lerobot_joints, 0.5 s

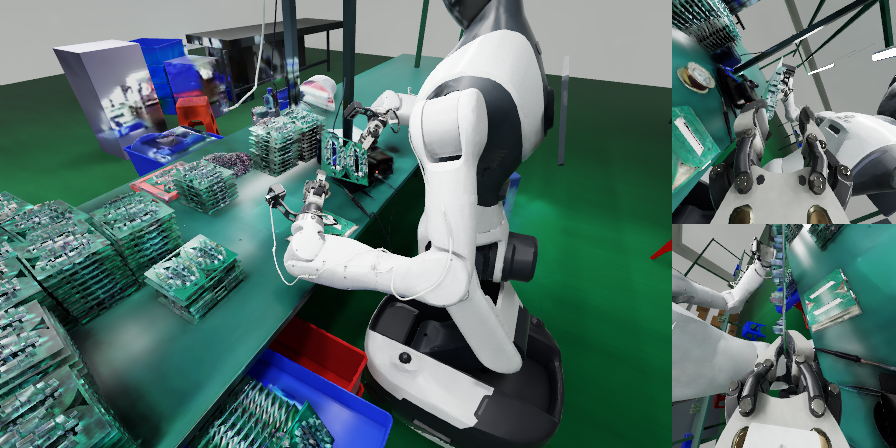R joints -62 -43 63 -106 20 -23 71, 324 -64 234, -12 95 -29, 68 -13 -72, 4. L joints 103 -62 -102 -100 -42 -33 -73, 323 220 253, 40 -88 27, -43 8 90, 40. Camera -118 861 703, 40 -67 -62, -86 -51 0
{"right_j1.pos": -61.7, "right_j2.pos": -43.1, "right_j3.pos": 62.6, "right_j4.pos": -105.8, "right_j5.pos": 19.7, "right_j6.pos": -22.6, "right_j7.pos": 70.7, "right_grip.pos": 3, "left_j1.pos": 103.3, "left_j2.pos": -61.6, "left_j3.pos": -102.1, "left_j4.pos": -99.9, "left_j5.pos": -41.7, "left_j6.pos": -33.2, "left_j7.pos": -72.7, "left_grip.pos": 33}

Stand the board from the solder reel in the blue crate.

{"right_j1.pos": -61.2, "right_j2.pos": -41.3, "right_j3.pos": 58.5, "right_j4.pos": -103.2, "right_j5.pos": 28.8, "right_j6.pos": -23.2, "right_j7.pos": 71.1, "right_grip.pos": 0, "left_j1.pos": 97.5, "left_j2.pos": -51.4, "left_j3.pos": -95.3, "left_j4.pos": -100.3, "left_j5.pos": -40.8, "left_j6.pos": -33.7, "left_j7.pos": -73.1, "left_grip.pos": 33}
